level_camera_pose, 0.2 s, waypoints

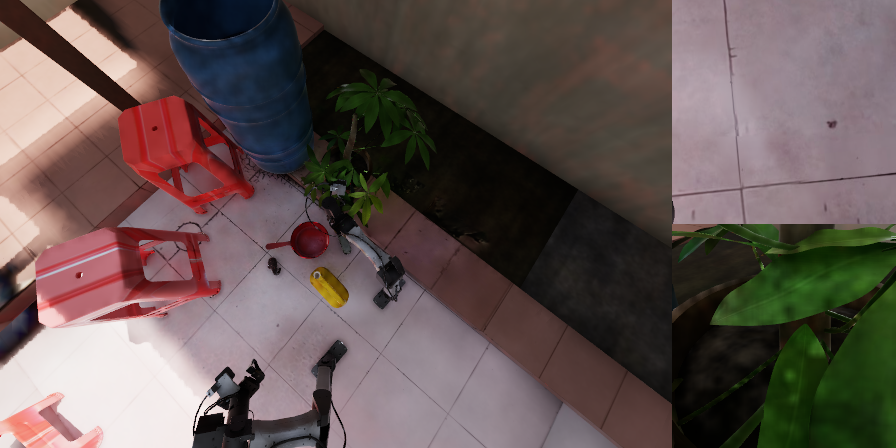R 18 835 386, 15 22 96, 99 -1 -15, 96. L -338 824 -367, -34 88 33, 70 0 71, 98. Camera 1137, 0 97 23, 100 0 0
R505709347515522596599499485096 L416706158466588533570500571098

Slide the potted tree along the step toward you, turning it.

R508703354527510596596498473096
